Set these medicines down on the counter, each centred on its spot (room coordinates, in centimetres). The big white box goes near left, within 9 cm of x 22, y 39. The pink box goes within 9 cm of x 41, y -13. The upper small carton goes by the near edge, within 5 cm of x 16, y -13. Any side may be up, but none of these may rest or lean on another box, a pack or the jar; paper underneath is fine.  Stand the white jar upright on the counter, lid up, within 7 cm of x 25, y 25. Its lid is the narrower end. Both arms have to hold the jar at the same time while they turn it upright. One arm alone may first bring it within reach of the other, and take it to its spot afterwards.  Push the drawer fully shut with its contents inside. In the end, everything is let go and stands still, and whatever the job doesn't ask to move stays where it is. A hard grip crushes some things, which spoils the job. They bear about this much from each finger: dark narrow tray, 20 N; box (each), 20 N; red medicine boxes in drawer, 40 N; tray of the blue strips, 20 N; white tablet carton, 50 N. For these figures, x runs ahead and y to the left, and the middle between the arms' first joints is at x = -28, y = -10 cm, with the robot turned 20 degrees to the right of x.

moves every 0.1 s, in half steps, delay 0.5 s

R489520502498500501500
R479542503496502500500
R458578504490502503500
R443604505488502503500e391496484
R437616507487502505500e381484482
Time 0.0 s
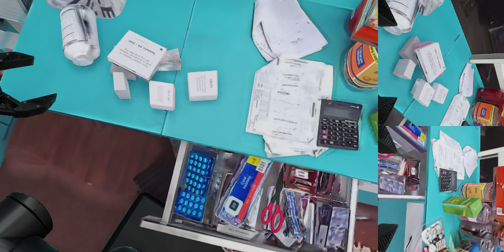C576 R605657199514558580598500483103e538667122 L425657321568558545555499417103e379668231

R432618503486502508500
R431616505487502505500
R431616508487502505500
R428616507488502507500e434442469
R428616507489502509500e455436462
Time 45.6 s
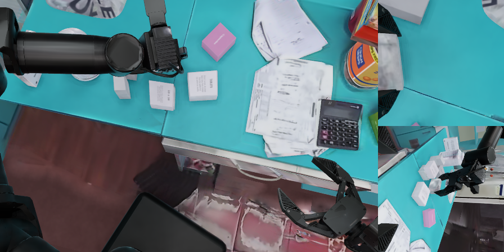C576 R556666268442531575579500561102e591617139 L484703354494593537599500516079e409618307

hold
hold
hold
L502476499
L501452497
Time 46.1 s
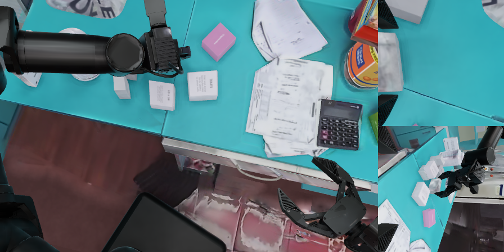C576 R556666268442531575579500561102e591617139 L484704355494593537599500516098e409617307

L502426476503504498500
L498414453503506498500
L496426417506512499494
L494442395508514498494e461468485
L494464386504516500488e470470488
L492468396504514500491
L496498438503508498494
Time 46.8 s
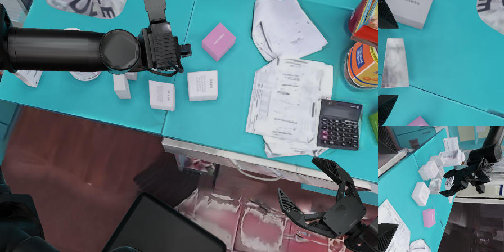C576 R556666268442531575579500561102e591617139 L484694350494593537599501514098e407614306

L497532474
L495530491e506492503
L496514493e506486503
hold
hold
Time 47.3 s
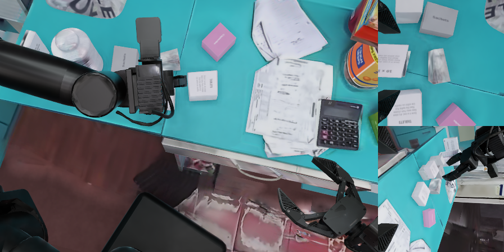C576 R556666268442531575579500561102e591617139 L483682326499591542600500503087e400609304

hold
hold
L500516500500502500500
L501532502
L497548499
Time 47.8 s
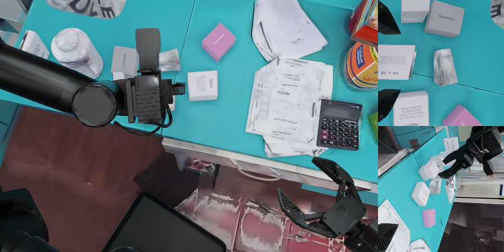C576 R556666268442531575579500561102e591617139 L482686324499591542600500503085e401608304

L497556499e521500509
L496548498e521494509
L496530500
L499512503501500502494
L498504501501500502494
L498502501500500500488
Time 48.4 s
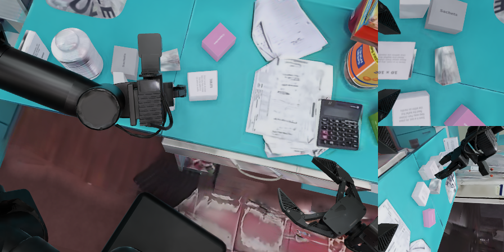C576 R556666268442531575579500561102e591617139 L483693325501591542600499502085e402610304

L497502499500500500488e503488501
L497502499500500500488e504488500
L501498502500500500488
L501498502500500500490
L498502501500500500493
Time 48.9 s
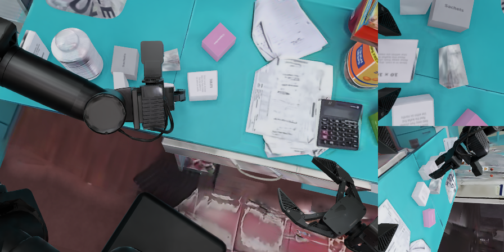C576 R556666268442531575579500561102e591617139 L483698324500591542600500501081e405609305

L497502499500500500494
L499502498500500500494
L499480498498500501504
L499458498
L503440505
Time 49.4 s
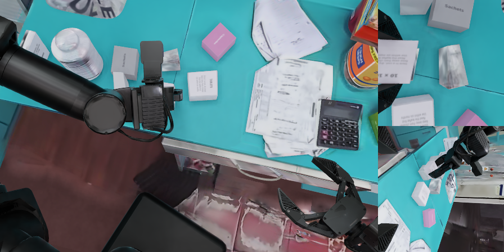C576 R556666268442531575579500561102e591617139 L483698325500591542600500501066e405608305

L504436507
L503458505e495468496
L505482504e502478499
L502492503
L501496502
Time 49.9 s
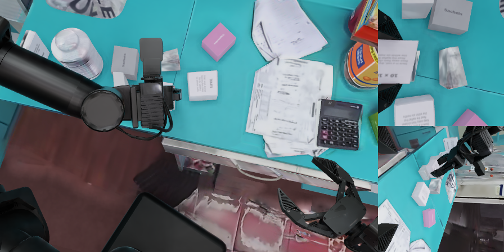C576 R556666268442531575579500561102e591617139 L482695324499591541600501501066e404606305

hold
hold
hold
hold
L522498487
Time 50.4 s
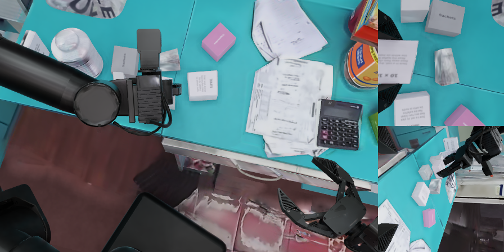C576 R556666268442531575579500561102e591617139 L482687324499591541600500501066e403602304

L543496475
L584494449
L610494431500502500500e653470520
L610508431e654478510
L592520444503504501500
L558552461
L533578474
